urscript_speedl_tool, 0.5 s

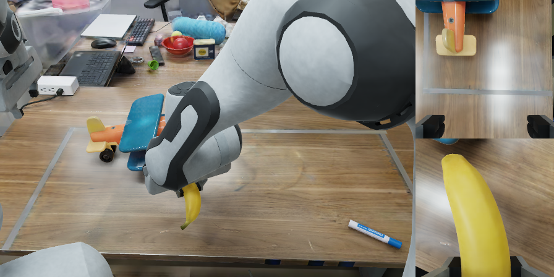R -44 633 564, -1 100 -1, 92 1 40, 35. L -444 482 712, 3 100 -1, -3 -1 -100, 77. Camera 736, 0 64 77, 100 0 0

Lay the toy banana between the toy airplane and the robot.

speedl(in_tool([0.042, -0.137, 0.026, 0.00, 0.00, 0.00]), a=5) # right
rq_move(255) # right
speedl(in_tool([0.000, 0.000, 0.000, 0.00, 0.00, 0.00]), a=5) # left
rq_move(0) # left
